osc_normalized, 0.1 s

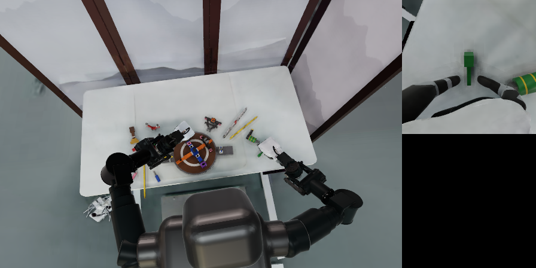R 385 -305 24, 1 0 -100, 80 60 1, 22, tips -30 131 183, -35 170 191, -34 130 137, -57 133 135, -75 133 133. L 468 84 79, -12 16 -98, 51 -83 -20, 42, tips 49 123 184, 55 179 191, 48 129 136, 70 130 131, 89 132 128. Camera 40 19 1244, 36 -2 -93, -8 -100 -2

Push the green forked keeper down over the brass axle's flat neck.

[0.002, 0.000, -0.012, 0.000, 0.000, 0.000, 0.57, 0.000, 0.000, 0.000, 0.000, 0.000, 0.000, 0.000, 0.000, 0.000, 0.000, 0.000, 0.000, 0.000, 0.000, 0.000, 0.000, 0.000, 0.000, 0.000, 0.000, 0.000, -0.01, 0.000, 0.000, 0.000, 0.000, 0.000, 0.000, 0.000, 0.000, 0.000, 0.000, 0.000, 0.000, 0.000, 0.000, 0.000]
